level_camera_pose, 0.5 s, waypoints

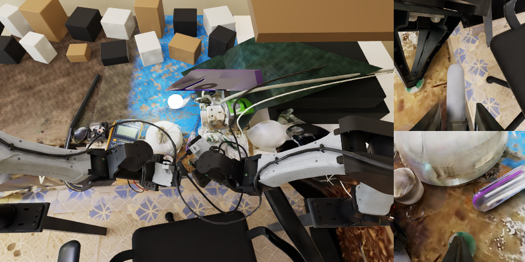R -12 661 236, -59 66 46, 69 13 72, 0. L -60 657 195, 76 64 8, -12 27 -96, 29. Camera 678, 0 88 47, 100 0 0
R497665309441566546569513572000 L485664299576564508488527404029

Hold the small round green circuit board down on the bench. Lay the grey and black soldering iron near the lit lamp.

R498668309441566546569513571000 L487665300577563510490527404029
